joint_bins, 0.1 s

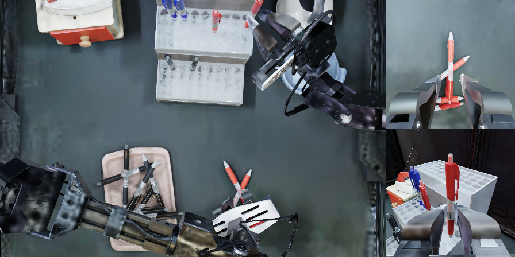R joints -13 -13 51 -125 44 141, 199 -106 234, 73 66 -14, 67 -74 0, 9. L joints -18 51 -46 17 82 38, -124 -100 66, 26 -15 -95, 47 -85 26, 26. Camera 1 1 852, 2 -1 -100, 1 -100 1

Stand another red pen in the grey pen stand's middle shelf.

128 128 128 128 128 128 0 128 130 126 128 129 128 112
